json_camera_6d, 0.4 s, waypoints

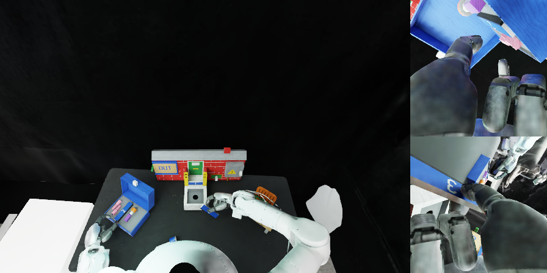R 12 384 1083, -71 69 17, 11 35 -93, 8, tips -46 -84 194, -44 -98 193, -26 -72 102, -8 -80 92, 10 -88 83. L -486 439 1074, 39 -21 90, -88 -38 29, 38, tips -47 74 194, -46 122 194, -23 77 100, -6 82 91, 13 89 80. Camera 1183, 3 -68 -73
{"right": {"position": [0.012, 0.384, 1.083], "rotation": [0.699, 0.637, 0.323, 0.112, 0.349, -0.930], "gripper": 0.008, "thumb": [-0.046, -0.084, 0.194], "index": [-0.044, -0.098, 0.193], "middle": [-0.026, -0.072, 0.102], "ring": [-0.008, -0.080, 0.092], "little": [0.010, -0.088, 0.083]}, "left": {"position": [-0.486, 0.439, 1.074], "rotation": [-0.284, 0.900, 0.329, -0.877, -0.383, 0.289], "gripper": 0.038, "thumb": [-0.047, 0.074, 0.194], "index": [-0.046, 0.122, 0.194], "middle": [-0.023, 0.077, 0.100], "ring": [-0.006, 0.082, 0.091], "little": [0.013, 0.089, 0.080]}}

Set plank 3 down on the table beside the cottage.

{"right": {"position": [0.027, 0.423, 1.109], "rotation": [0.916, 0.222, 0.334, 0.138, 0.606, -0.783], "gripper": 0.000, "thumb": [-0.046, -0.083, 0.194], "index": [-0.044, -0.098, 0.193], "middle": [-0.026, -0.072, 0.102], "ring": [-0.008, -0.080, 0.092], "little": [0.010, -0.088, 0.083]}, "left": {"position": [-0.486, 0.439, 1.074], "rotation": [-0.284, 0.900, 0.329, -0.877, -0.383, 0.290], "gripper": 0.037, "thumb": [-0.047, 0.074, 0.194], "index": [-0.047, 0.122, 0.194], "middle": [-0.023, 0.077, 0.100], "ring": [-0.006, 0.082, 0.090], "little": [0.013, 0.089, 0.080]}}
